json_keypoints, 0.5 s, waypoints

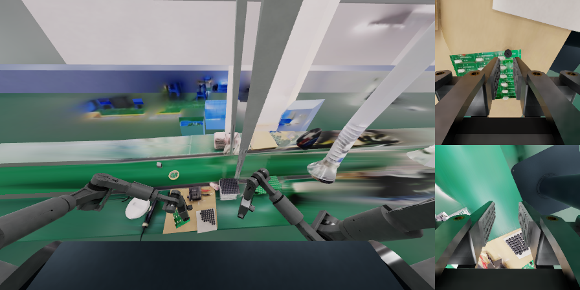R 312 -145 190, 0 0 -100, -92 39 0, 29. L 333 203 49, -1 0 -100, -92 -39 0, 16. Base. Camera 57 0 956, 73 -1 -68, 0 -100 1
{"right": {"points": [311.6, -144.8, 310.1, 334.3, -154.5, 190.1, 289.1, -135.2, 190.1]}, "left": {"points": [333.7, 202.2, 169.3, 316.2, 195.4, 49.4, 349.7, 209.7, 49.2]}, "base": [0.0, 0.0, 0.000]}

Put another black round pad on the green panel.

{"right": {"points": [311.4, -144.8, 309.9, 334.8, -154.7, 190.0, 288.4, -134.9, 189.9]}, "left": {"points": [352.3, 142.8, 147.8, 331.5, 140.9, 28.1, 369.9, 145.0, 27.6]}}
